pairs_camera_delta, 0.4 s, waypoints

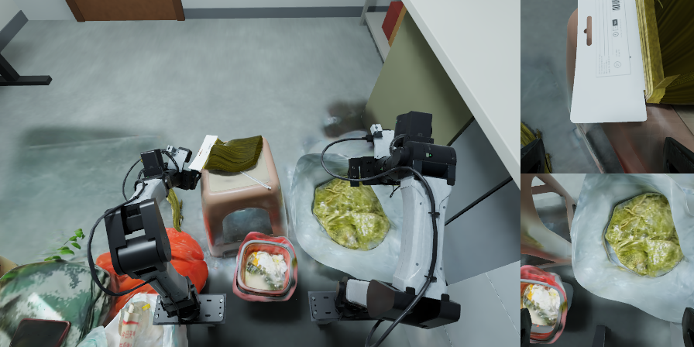R 281 0 696, -3 9 100, 100 -4 4, 98. L -253 -4 960, 29 -19 94, 94 24 -24, 75. Camera 1297, 0 -55 -84

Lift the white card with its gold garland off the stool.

L: position x=+7 y=-11 z=+17 rotation rx=-0.1 ry=-0.8 rz=-0.6 grip=-1
